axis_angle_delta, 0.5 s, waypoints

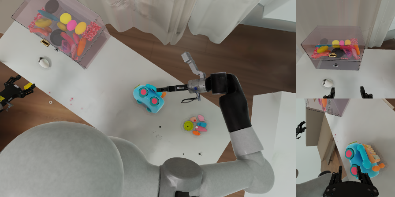R 315 -168 201, -10 81 -57, 24 -54 -81, 40. L 265 427 256, 75 -32 -57, -40 -92 0, 69. Camera 167 -120 1123, 11 1 -99, 12 -99 0

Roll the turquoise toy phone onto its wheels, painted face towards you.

right position: 3.4 1.4 -3.9; rotation: -0.39 -0.08 0.92 33.7; gripper: 4.1
